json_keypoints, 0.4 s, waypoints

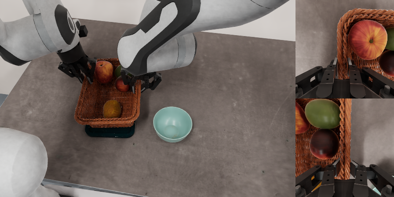R 406 120 94, -4 22 -97, 13 -97 -22, 12. L 428 301 85, 2 -21 -98, 13 -97 21, 18. Camera -113 -1 713, 61 10 -78, 17 -99 0
{"right": {"points": [410.8, 93.4, 210.9, 404.2, 135.5, 97.6, 408.3, 104.5, 90.4]}, "left": {"points": [425.6, 325.5, 202.4, 430.7, 282.6, 88.9, 425.7, 319.2, 81.1]}}

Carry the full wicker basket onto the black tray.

{"right": {"points": [413.3, 94.0, 194.1, 408.8, 128.8, 78.9, 411.4, 109.3, 74.6]}, "left": {"points": [433.3, 322.8, 193.0, 437.5, 288.1, 77.8, 435.1, 307.6, 73.6]}}
